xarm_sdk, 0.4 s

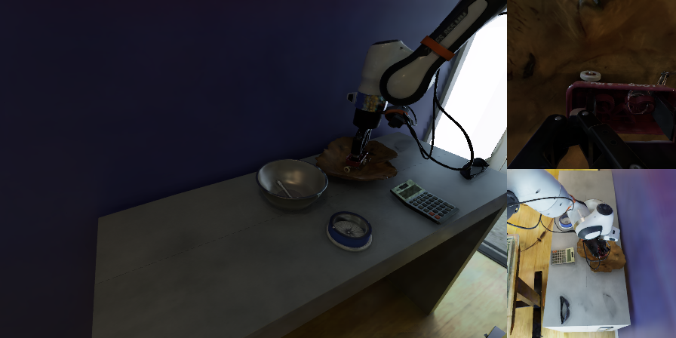R 588 113 48, 0 0 -100, -41 91 0, 58. Camera 162 782 458, 72 -44 -53, -53 -85 -1
arm.set_servo_cartesian([588.5, 113.3, 48.1, 179.9, 0.1, -156.1])
arm.set_gripper_position(556)

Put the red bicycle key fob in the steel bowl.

arm.set_servo_cartesian([584.9, 112.6, 49.6, 179.9, 0.0, -156.1])
arm.set_gripper_position(165)
